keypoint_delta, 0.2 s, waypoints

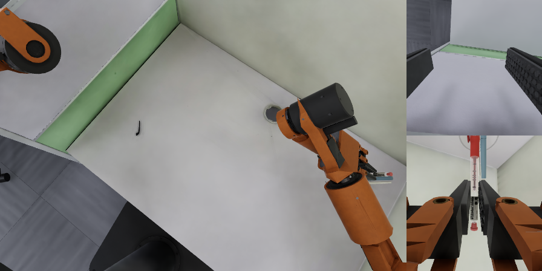R 387 603 75, 76 63 -18, 23 0 97, 8. L -451 407 312, -3 100 0, 47 1 88, 72. Camera 807, 0 96 27, 100 0 0

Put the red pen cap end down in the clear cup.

R523509488520474505517474489 L500500500500500500500500500
